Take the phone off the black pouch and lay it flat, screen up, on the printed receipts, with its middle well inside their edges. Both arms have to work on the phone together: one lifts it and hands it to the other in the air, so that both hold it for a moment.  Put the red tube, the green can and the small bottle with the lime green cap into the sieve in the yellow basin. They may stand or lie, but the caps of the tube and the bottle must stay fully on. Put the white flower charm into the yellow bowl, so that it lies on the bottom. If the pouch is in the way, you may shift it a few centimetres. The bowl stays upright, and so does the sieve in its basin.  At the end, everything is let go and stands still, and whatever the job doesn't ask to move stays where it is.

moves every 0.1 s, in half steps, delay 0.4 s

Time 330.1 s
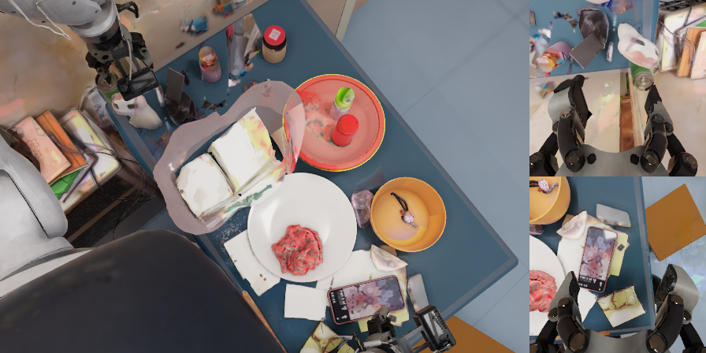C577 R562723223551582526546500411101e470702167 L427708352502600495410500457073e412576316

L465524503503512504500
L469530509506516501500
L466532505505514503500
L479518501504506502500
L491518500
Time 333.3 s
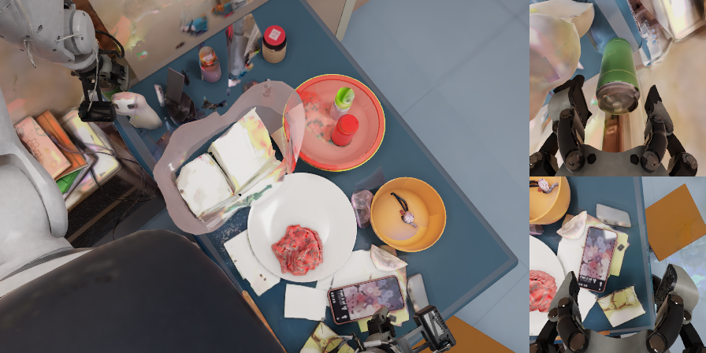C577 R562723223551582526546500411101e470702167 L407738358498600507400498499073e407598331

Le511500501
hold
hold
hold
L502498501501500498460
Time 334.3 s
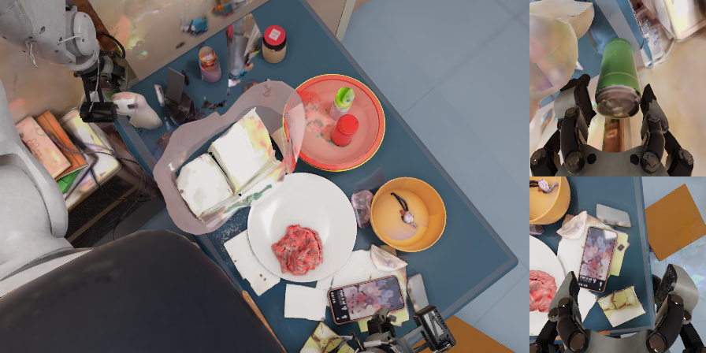C577 R562723223551582526546500411101e470702167 L407739359498600507400498499060e408599332

L500478500
L500456500
L504430504
L507414504500496500490
L525406508506484501490
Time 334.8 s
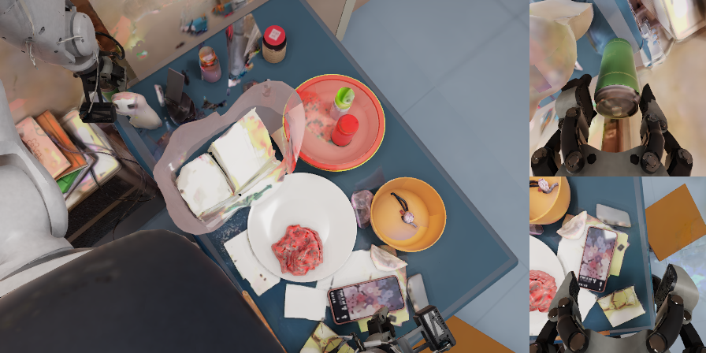C577 R562723223551582526546500411101e470702167 L407739358498600507400498499058e408597331

L542406510509472500490e535428444
L556424508510470498490e533444452
L555442510511470501490
L560456505509468500490
L564460507509468500490
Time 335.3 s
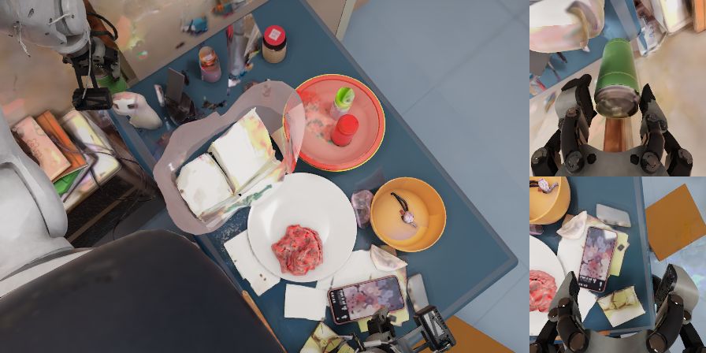C577 R562723223551582526546500411101e470702167 L411720359497600509401498490058e414583323

L565464503507468499490
L568466502504468500490
L567470500503468499490
L569472501504468500490
L568474498503466499490
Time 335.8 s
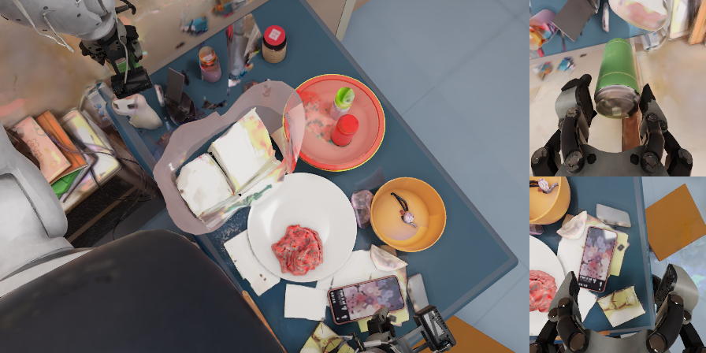C577 R562723223551582526546500411101e470702167 L424707361492599515409499459058e420574313

L569476496501466498490
L568478493502466496490
L568480493502468496490
L567482491499468497490
L567482491499470497490
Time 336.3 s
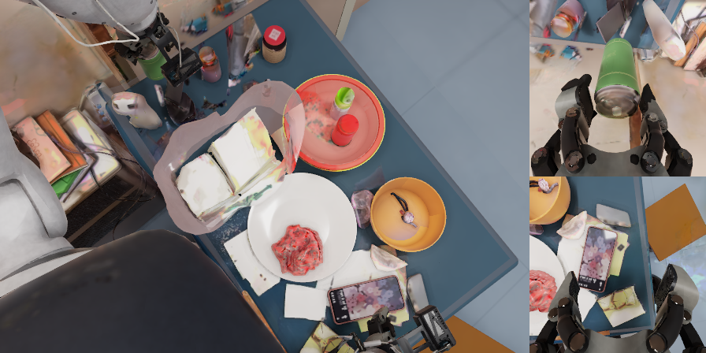C577 R562723223551582526546500411101e470702167 L441699359488598513427500431058e428571309

L568482489500470496490
L566484488500470496490
L564486487499472497490
L566486488499472497490e534508486
L567486486500474496490e526508488
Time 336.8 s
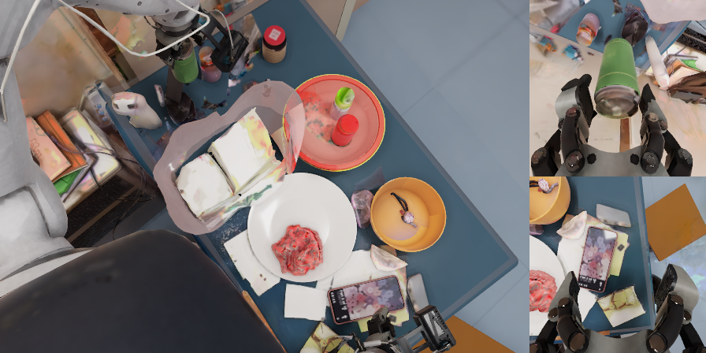C577 R562723223551582526546500411101e470702167 L458695355488599508453501412058e440571305

L569486483500476496490
L566486484499476497490
L568486485499478497490e520510496
L568488485499480497490e511510505
L570488481497480496490
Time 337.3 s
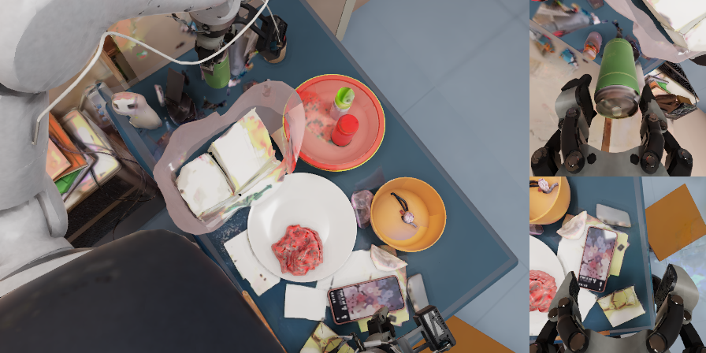C577 R562723223551582526546500411101e470702167 L475691351490599503479501402058e450573300

L567488482496482498490
L569488483496482498490
L569490483497484496490
L569490483498486499490
L570490481498486499490e515522514
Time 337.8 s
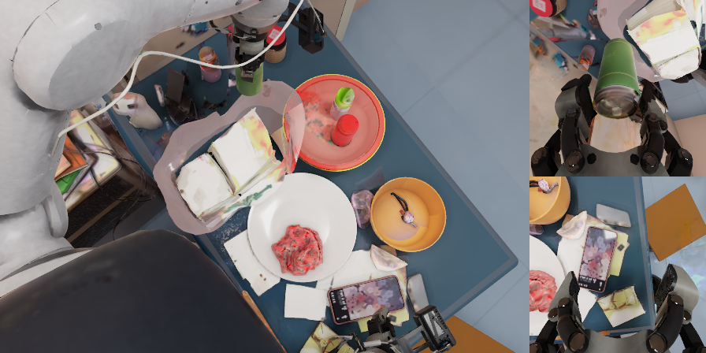C577 R562723223551582526546500411101e470702167 L491688346491600499500499400058e457576298

L571492482496486498490e513524518
L571494479495488497490
L571496484499488497490
L570506485501490498490
L568514489503492499490
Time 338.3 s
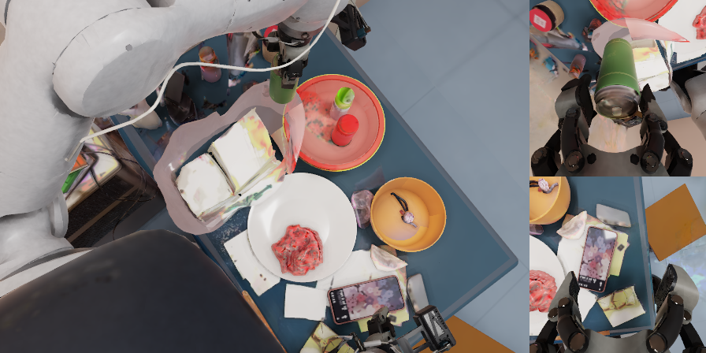C577 R562723223551582526546500411101e470702167 L508686341492600495515496401058e463582299

L550538494504494500490
L535556497505498498490
L518566500e517540515
L510568503504500500490e513538520
L506568501
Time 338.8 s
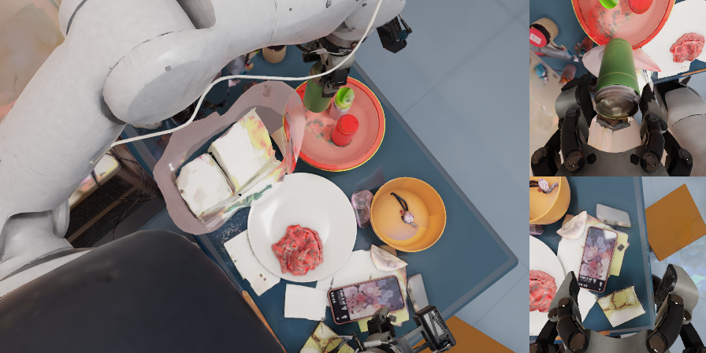C577 R562723223551582526546500411101e470702167 L525688337493600494525496403058e470590300

L505568498
L504568502
L501566503
L498540504
L500532504e499524515
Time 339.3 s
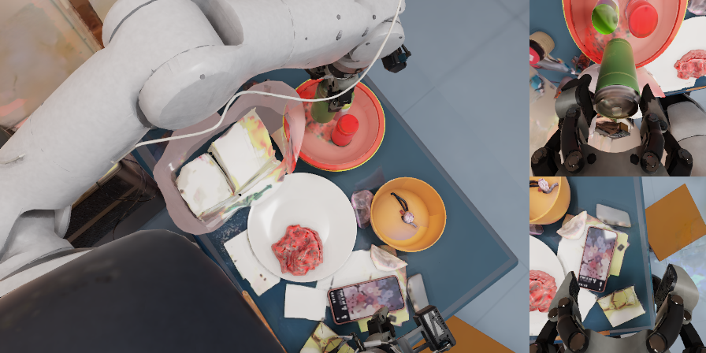C577 R562723223551582526546500411101e470702167 L529704336494600497526499403058e475600303

L505532507e499526515
L503536499
L502528501
L503512504
L503510504
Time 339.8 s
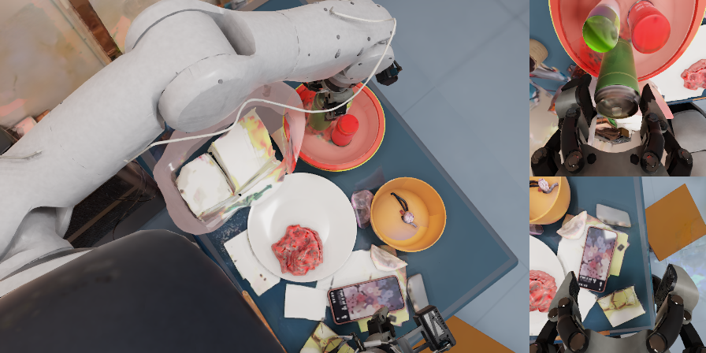C577 R562723223551582526546500411101e470702167 L529717336493600498525499403058e477608305

L504512506
L503514504
L503512504
L502512505
L502512505
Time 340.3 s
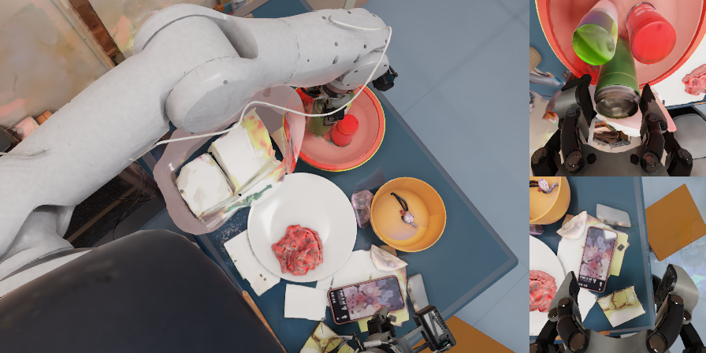C577 R562723223551582526546500411101e470702167 L529723336494600497526499403058e478613306

L502508505
L502502505
L500502504
L500502504
hold
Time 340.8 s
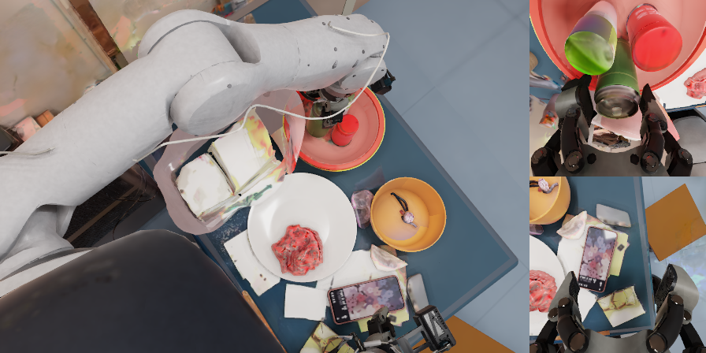C577 R562723223551582526546500411101e470702167 L529726336494600497526498403058e478616306

hold
hold
L501500503500500500518
L499500502500500500518
L497500501500500500515
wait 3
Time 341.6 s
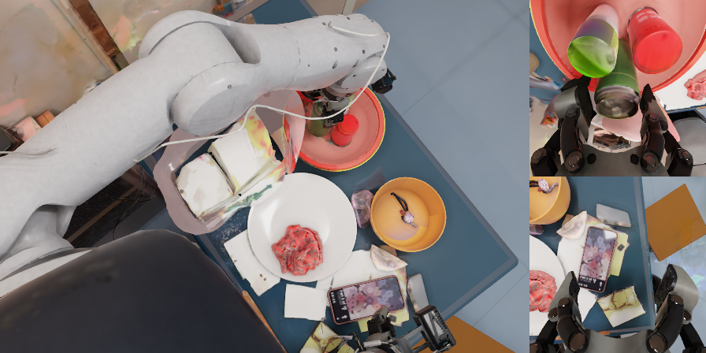C577 R562723223551582526546500411101e470702167 L530727337494600497526499403066e478616306

hold
L500454500501500498500
L499406497502498496500
L501382498504496482500
L496388494508496470500e431372499
L487404489510494467500e417382501
L489414481509496464500
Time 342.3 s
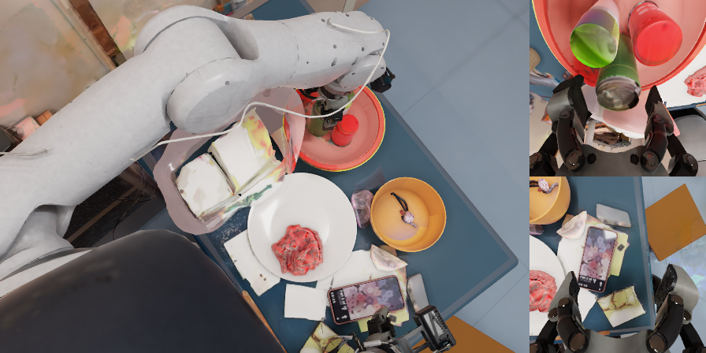C577 R562723223551582526546500411102e470702167 L528721336494600498526499403074e476611306

L491452487504498479500
L494482495
hold
hold
hold
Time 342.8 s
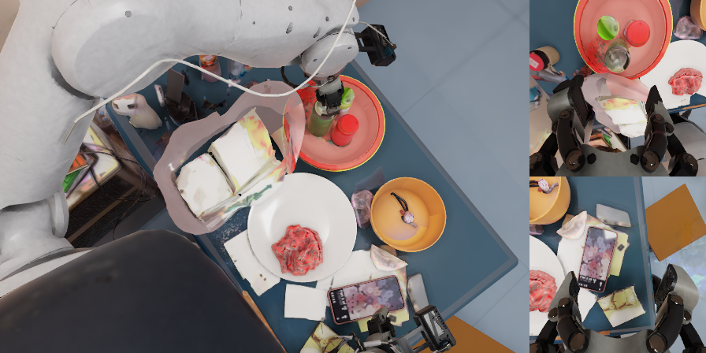C577 R562723223551582526546500411102e470702167 L528698335519598505529499404074e462585305

hold
hold
hold
hold
hold
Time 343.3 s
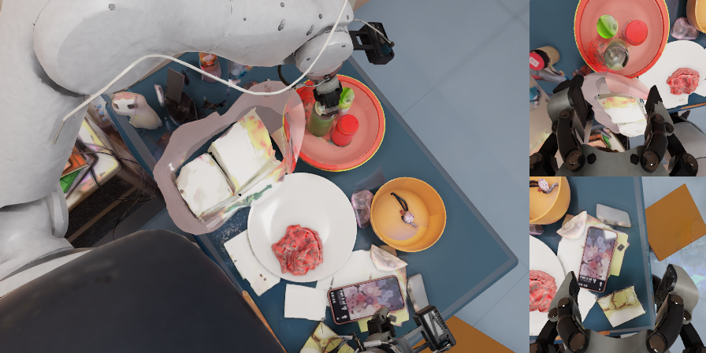C577 R562723223551582526546500411102e470702167 L527696335521598505530499405074e460583304

hold
hold
hold
hold
hold
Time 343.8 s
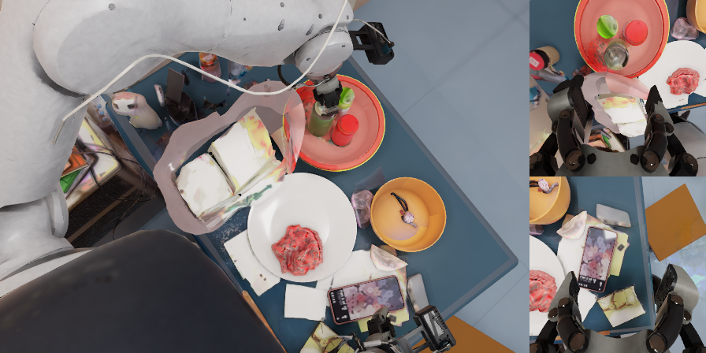C577 R562723223551582526546500411102e470702167 L527696335521598505530499405074e460583304

hold
hold
hold
hold
hold
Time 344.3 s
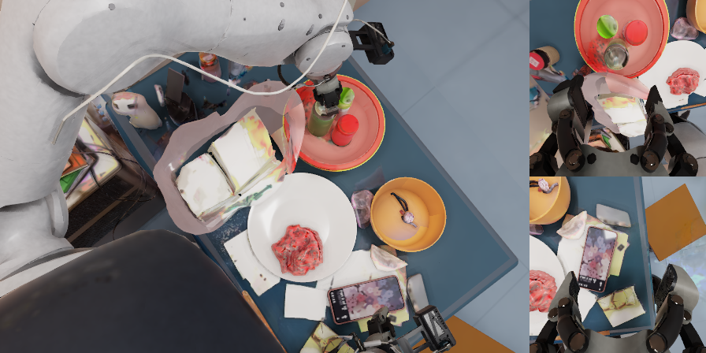C577 R562723223551582526546500411102e470702167 L527696335521598505530499405074e460583304

done
